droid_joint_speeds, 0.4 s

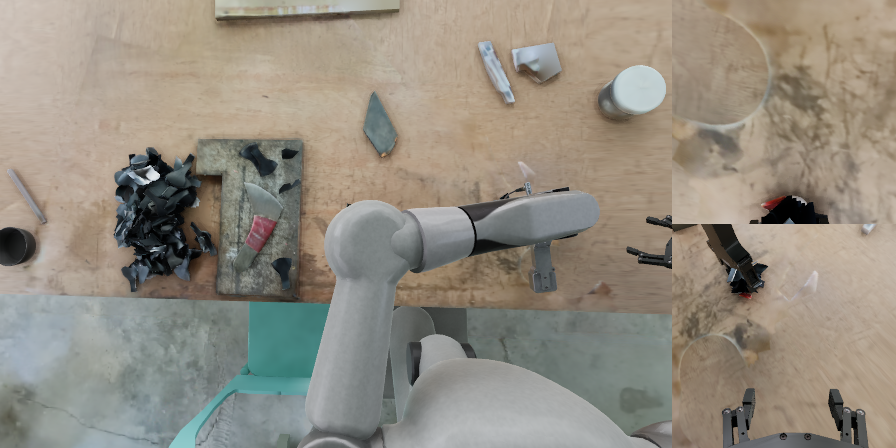R joints -50 57 51 -103 27 17 74, 299 -402 134, 39 58 -71, 82 -57 -3, 69. L joints -84 -11 109 -67 2 1 -64, 353 -165 35, 5 -13 -99, -18 97 -14, 57. Camera 301 192 855, 4 8 -100, -1 -100 -8

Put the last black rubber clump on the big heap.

[0.00, 0.00, 0.00, 0.00, 0.00, 0.00, 0.00, 0.00, 0.00, 0.00, 0.00, 0.00, 0.00, 0.00, 0.00, 0.45]
